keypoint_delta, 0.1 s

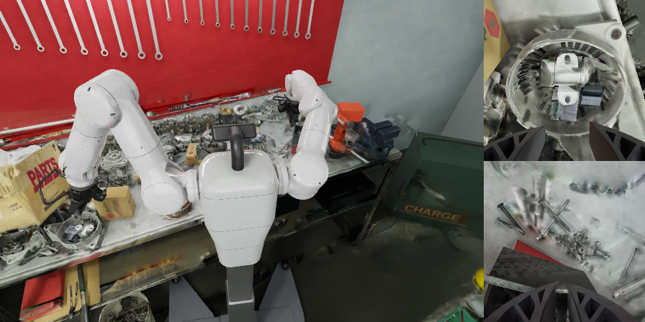R 265 780 1220, 3 99 16, -12 -15 98, 7. L -588 787 651, -37 93 4, -3 3 -100, 39. Camera 958, 0 65 76, 100 0 0

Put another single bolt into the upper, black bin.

R526505495507499500505503487 L500500500499500496500500505
